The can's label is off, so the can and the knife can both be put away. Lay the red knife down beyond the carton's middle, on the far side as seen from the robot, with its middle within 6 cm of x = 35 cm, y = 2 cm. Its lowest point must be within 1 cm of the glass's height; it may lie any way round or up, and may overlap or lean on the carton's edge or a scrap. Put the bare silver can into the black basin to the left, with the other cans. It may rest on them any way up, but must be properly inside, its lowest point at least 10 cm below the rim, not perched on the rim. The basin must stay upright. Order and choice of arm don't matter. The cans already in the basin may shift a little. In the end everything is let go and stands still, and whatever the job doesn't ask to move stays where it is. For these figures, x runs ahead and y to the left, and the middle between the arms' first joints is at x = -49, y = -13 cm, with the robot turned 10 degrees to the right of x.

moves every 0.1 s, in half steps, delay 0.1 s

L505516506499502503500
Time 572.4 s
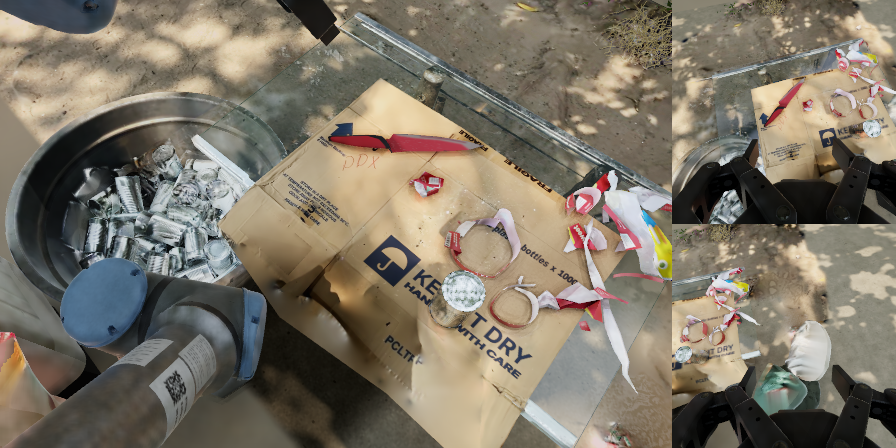C563 R594586207539587530559502419088 L492586357540587529555502417088

L512530514499504503500
L525566532497512508495
L533590544497518513495
L543618555494526519491
L545626558494530523495
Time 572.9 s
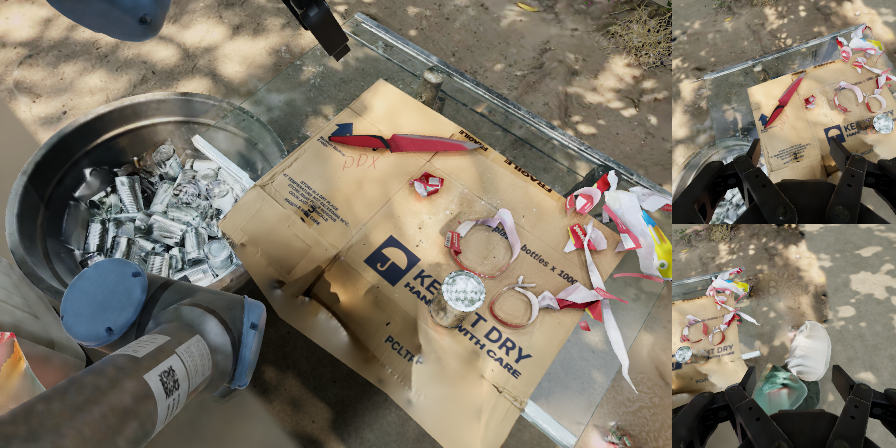C563 R594586207539587530559502419088 L497599363537590525548504412083

L548634561491536527491
L548632561492540529495
L546632562492542529491
L547628564492542529495
L546632560492540529491
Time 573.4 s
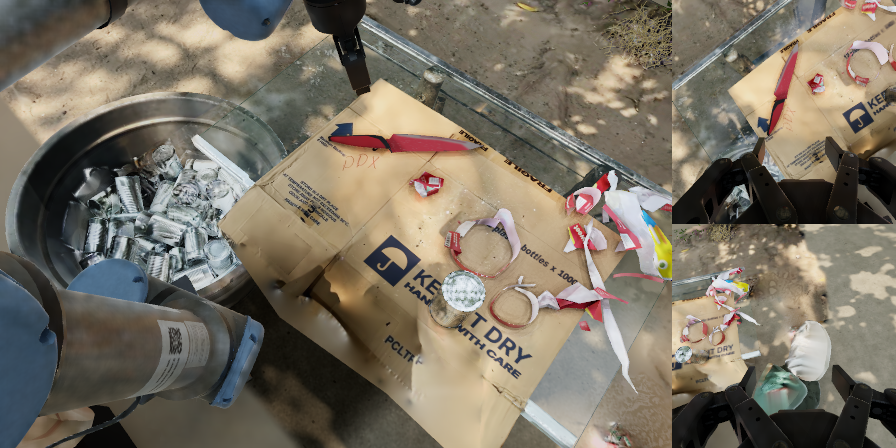C563 R594586207539587530559502419088 L507629377521597510519506402072

L545632558494536528495
L538638550494532523491
L535640547493530521495
L523632533495522516492
L518620522498514510500
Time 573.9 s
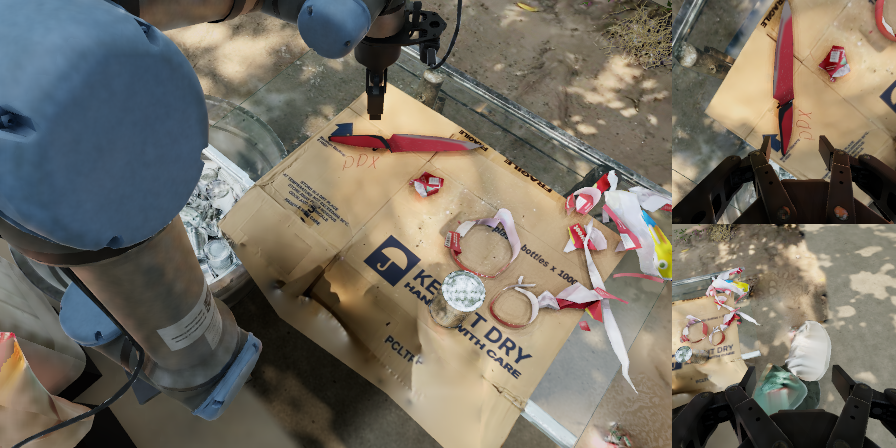C563 R594586207539587530559502419088 L516660389503600500491501400061

L507584510499506503500
L504560504
L500526500
L500512500
hold
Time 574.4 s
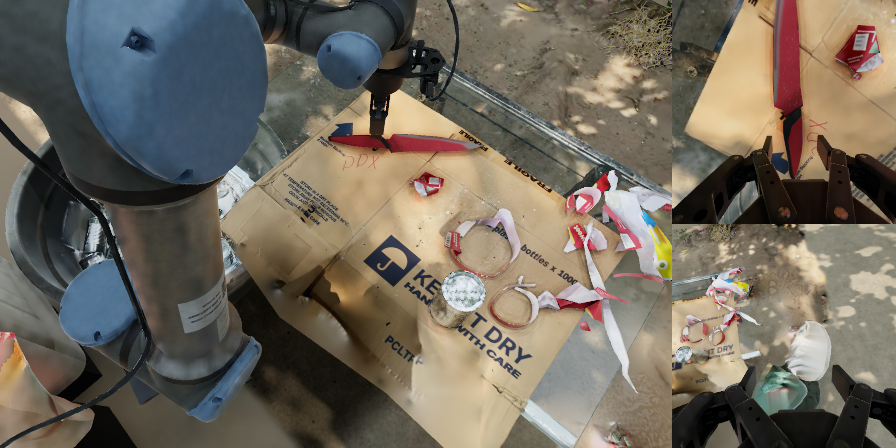C563 R594586207539587530559502419088 L518676392500600500486500401057

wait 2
L497520499
L494542496
L494564496
L494570496
L497558499
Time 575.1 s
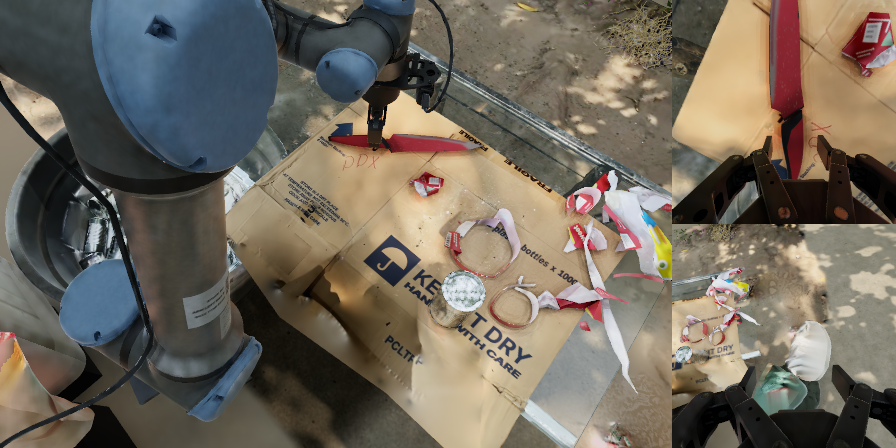C563 R594586207539587530559502419088 L517683391500600500486500401057

L497542499
L500520500500500500460
L499510498500500500460
L499504498500500500460
L499504498500500500461
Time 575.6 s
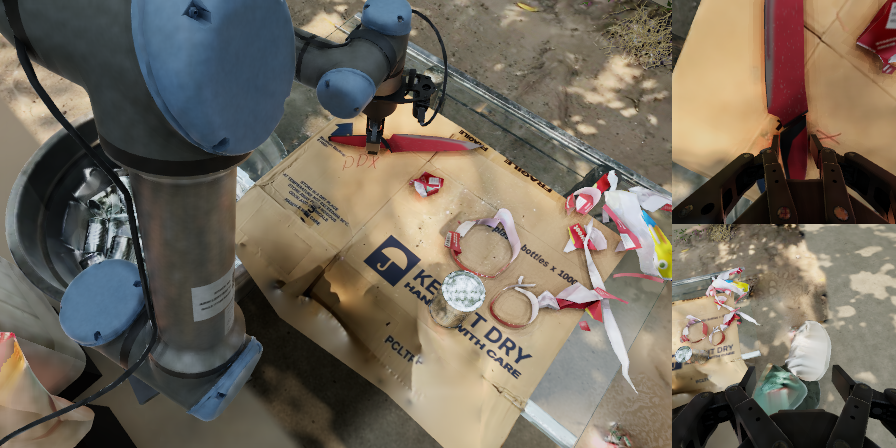C563 R594586207539587530559502419088 L517690391500600500487500401037

L500502500500500500467
L500502500500500500467
L500502500500500500467
L500486500
L500468500
L508430503500504500490
L515404508502508499490
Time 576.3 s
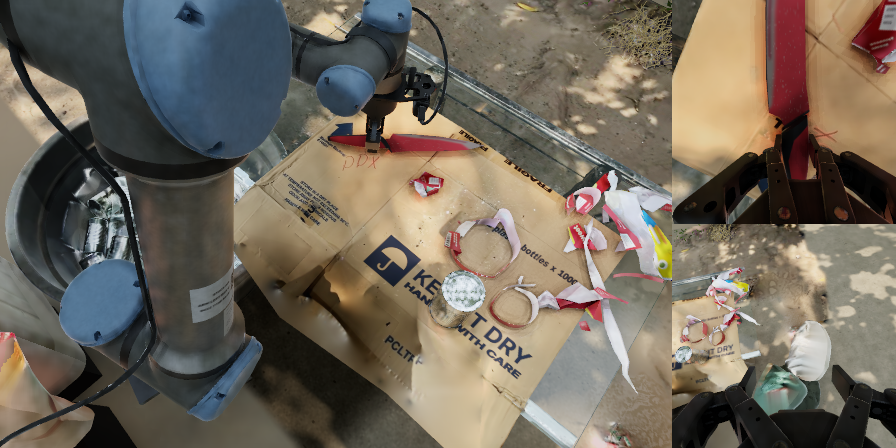C563 R594586207539587530559502419088 L517686391500600499486499401034

L557408521502520499490
L594430531502530499490
L627464544500540500490
L630486545500542500490
L634500545500544500490
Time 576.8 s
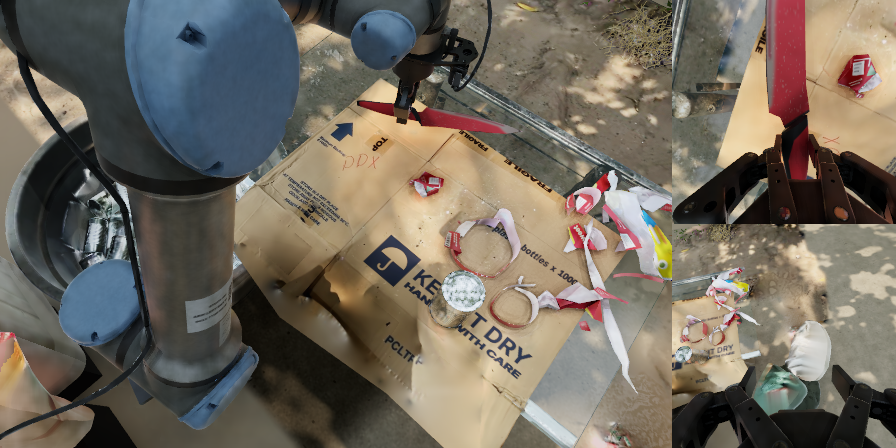C563 R594586207539587530559502419088 L534672397500600500466500406034

L636500544500546500490
L636500544500542500490
L634500545500540500490
L612518536500528500490
L591536531500520500490
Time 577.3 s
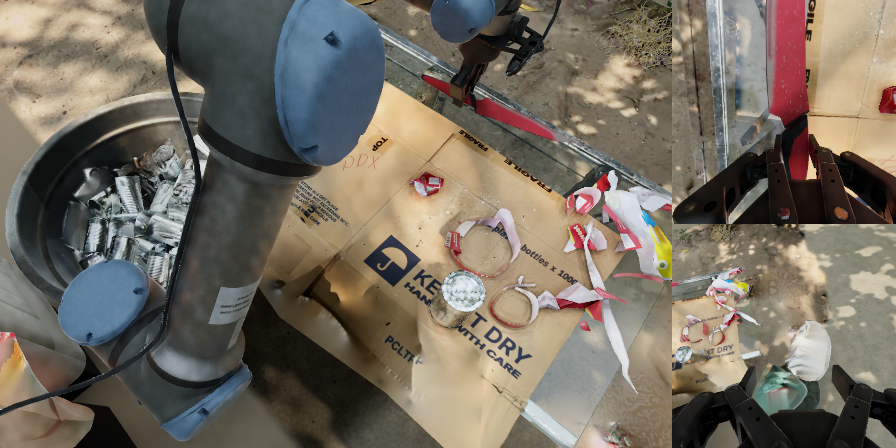C563 R594586207539587530559502419088 L565673407500600499437500422034

L550544515500508500490
L526538507
L504520500
L503510501
hold
